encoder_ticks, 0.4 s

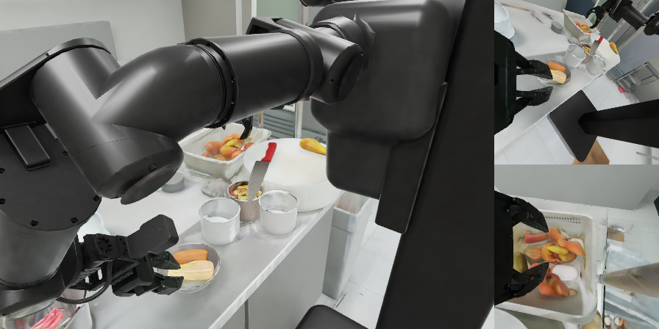R joints -40 -29 28 -61 -125 3 -61, 630 -322 103, 42 3 -91, -88 -21 -42, 78. L joints -17 95 -64 -86 -13 -60 -11, 203 360 145, 4 -69 -72, -80 41 -44, 20. Camera -227 663 685, 54 -69 -48, -79 -61 -1
1589,1723,2371,1353,625,2086,1353,78,1852,3127,1316,1065,1898,1370,1922,20

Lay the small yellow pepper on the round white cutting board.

1588,1735,2372,1358,635,2058,1349,72,1852,3127,1316,1065,1898,1370,1922,21
